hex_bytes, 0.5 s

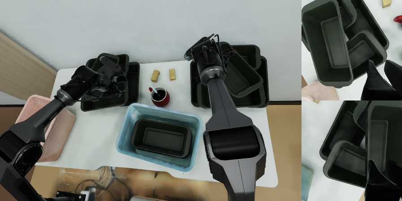R 76 644 364, 17 94 28, 85 -29 44, 23. L -341 642 351, -9 93 35, 79 28 -55, 23. Camera 880, -24 90 37, 97 26 0

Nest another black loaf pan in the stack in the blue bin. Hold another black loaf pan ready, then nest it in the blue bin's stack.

800800800800800800C698936668AA8517EE6B4C42
